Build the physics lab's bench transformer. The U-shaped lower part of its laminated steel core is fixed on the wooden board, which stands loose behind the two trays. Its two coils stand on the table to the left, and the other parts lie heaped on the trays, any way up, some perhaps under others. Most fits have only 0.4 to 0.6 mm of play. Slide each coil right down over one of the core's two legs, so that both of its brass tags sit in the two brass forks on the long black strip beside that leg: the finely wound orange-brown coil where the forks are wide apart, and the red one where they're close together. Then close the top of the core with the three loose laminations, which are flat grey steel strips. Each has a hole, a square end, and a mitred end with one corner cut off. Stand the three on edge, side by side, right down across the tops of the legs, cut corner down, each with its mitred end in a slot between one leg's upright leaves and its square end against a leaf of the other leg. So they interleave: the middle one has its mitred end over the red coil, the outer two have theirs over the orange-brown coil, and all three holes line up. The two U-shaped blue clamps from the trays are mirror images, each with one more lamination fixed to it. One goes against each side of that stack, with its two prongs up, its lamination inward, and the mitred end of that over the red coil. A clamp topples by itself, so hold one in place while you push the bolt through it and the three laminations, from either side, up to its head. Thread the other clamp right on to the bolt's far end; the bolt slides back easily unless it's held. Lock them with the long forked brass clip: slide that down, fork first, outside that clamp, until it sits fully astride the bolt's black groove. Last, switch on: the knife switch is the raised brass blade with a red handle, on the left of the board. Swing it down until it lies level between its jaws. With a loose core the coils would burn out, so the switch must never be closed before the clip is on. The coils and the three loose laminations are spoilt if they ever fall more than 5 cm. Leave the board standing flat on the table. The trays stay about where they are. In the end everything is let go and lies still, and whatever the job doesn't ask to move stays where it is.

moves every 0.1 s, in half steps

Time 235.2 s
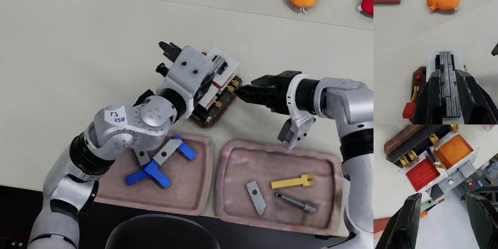C575 R525703321428562532432446450044e560661265 L511699327551555566580499440015e457691277

R487518490511516491500 L491498493497498492500
R473522481513518490500 L491498489496498488500
R463522479513518488500 L489500489497496490500
R469516480511516491500 L489498491497496490500
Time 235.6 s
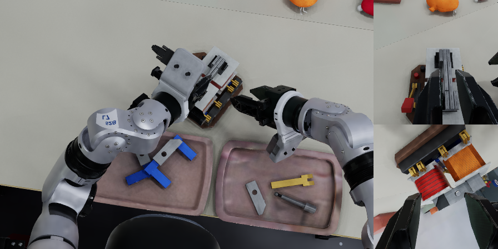C575 R524708318438565544422456456044e566662259 L509698325553552566580493441015e456693276

R471512482507512493500 L489498491497496490500
R480514482505512493500 L491500491497498490500
R483518480503514494500 L491500491497498490500
R485516478501514494495 L491500491497498490500
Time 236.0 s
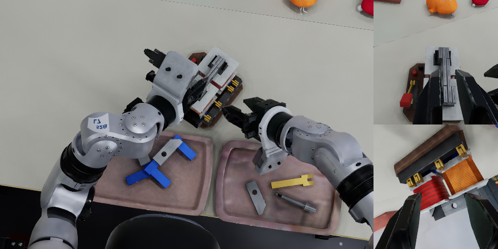C575 R521710316445567550417461461044e568663256 L508697324555551566581488442015e455695274

R485514478499512494495 L489500491497496492500
R487514477497510494500 L489500491497496492500e483506492
R489518475497510494500 L489500491497496490500e483506490
R490518471495510493500 L493500489497498490505
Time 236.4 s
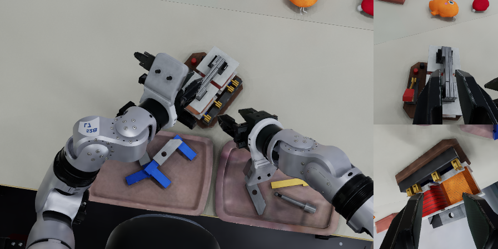C575 R519713312453570554412465468040e569664255 L506696323556548567581483444015e452696273

R492520469493510491500 L494502487497498490505
R494520467491508491500 L489500489496496488500
R496522466491508493500 L487500490494496487500
R496520466489506493495 L486496486494496485500
